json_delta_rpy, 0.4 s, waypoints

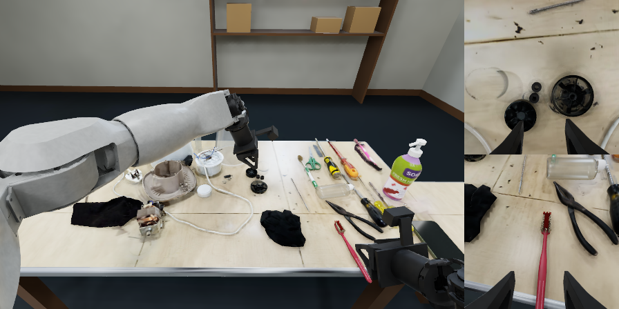R 446 -241 76, 79 13 -60, 17 -99 1, 43. L 748 -10 77, -3 -39 -92, -100 10 -1, 37. Base. Camera 153 60 537, 81 0 -58, 0 -100 0

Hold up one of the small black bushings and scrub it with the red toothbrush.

{"right": {"position": {"x": 5.9, "y": 2.0, "z": -22.0}, "rotation": {"roll": 0.2, "pitch": 2.6, "yaw": -2.8}, "grip": 0.36}, "left": {"position": {"x": 6.3, "y": -29.7, "z": -17.1}, "rotation": {"roll": 2.9, "pitch": 0.2, "yaw": -9.3}, "grip": 0.25}, "base": {"forward": -0.2, "left": -0.2, "turn_left": 0.0}}
